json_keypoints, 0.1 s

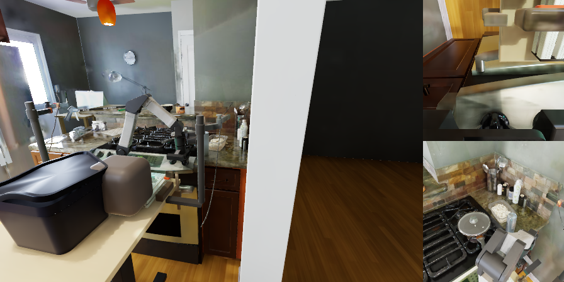R 162 -319 -3, 18 2 -98, 1 100 2, 35. Camera -888 -706 493, 93 19 -31, 20 -98 0
{"arm": {"points": [140.9, -321.2, 115.1, 162.3, -346.7, -3.4, 162.6, -291.7, -2.4]}}

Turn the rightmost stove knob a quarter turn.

{"arm": {"points": [141.0, -321.8, 115.1, 162.6, -330.2, -3.1, 162.6, -310.2, -2.8]}}
